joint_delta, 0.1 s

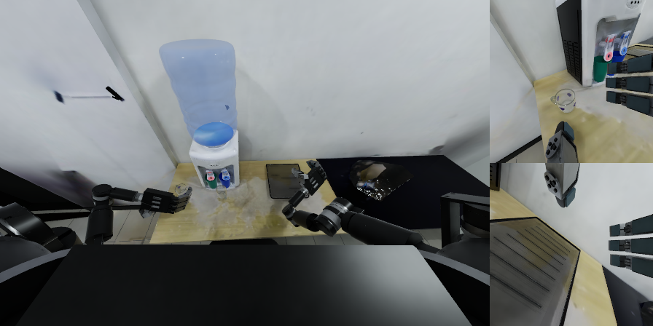R joints 133 -88 -118 17 85 -92 18, 616 -370 177, 73 34 -60, -27 94 20, 99, tips -111 -46 142, -148 -159 136, -123 -180 136, -98 -199 128. L joints -70 -58 -144 82 -90 -119 -17, 421 425 147, 79 21 -57, 34 -93 14, 99, tips -112 47 142, -147 159 135, -122 180 135, -96 199 127. Torso joints 106. Base. Camera 40 1 891, 66 0 -75, 0 -100 1

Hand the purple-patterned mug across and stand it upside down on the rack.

R500500500500500500500499t500500500i500500500m501501500r500500500 L500500500500500500500499t500500500i500500500m500500500r501499500 B510502500
